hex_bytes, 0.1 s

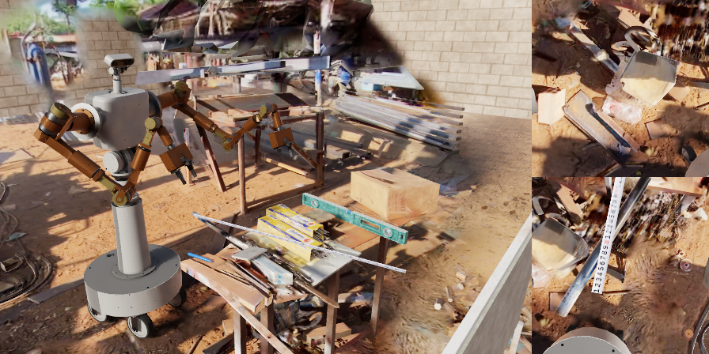R -343 620 1686, 47 87 -16, -34 1 -94, 84. L 117 664 2164, 27 94 -22, -61 -1 -79, 84. Base. Camera 850, 0 34 94, 100 0 0

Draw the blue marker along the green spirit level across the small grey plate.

80080080080080080000980080080080080080000483F7F37F7
